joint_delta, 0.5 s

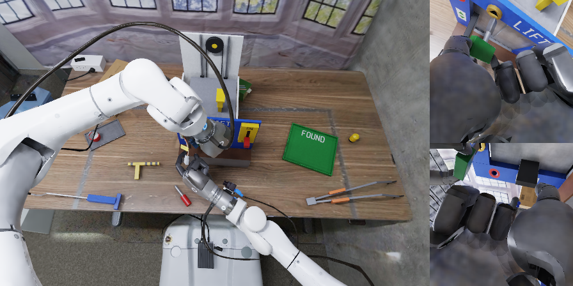R joints -60 -31 -44 -105 -154 -18 -10, 463 84 155, 99 13 -11, 3 -79 -61, 34, tips -54 -138 239, -50 -180 238, -21 -141 139, -5 -146 136, 10 -156 126. L joints -24 38 76 -108 35 -66 -55, 470 53 255, 62 34 -71, -6 -87 -48, 37, tips -48 140 229, -49 189 228, -19 147 133, 2 149 132, 19 156 121. Camera 150 12 880, 44 -1 -90, 1 -100 2

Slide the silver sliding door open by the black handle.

R501499499500501499501502t500500500i500500500 L470499524529524483559463i500500500
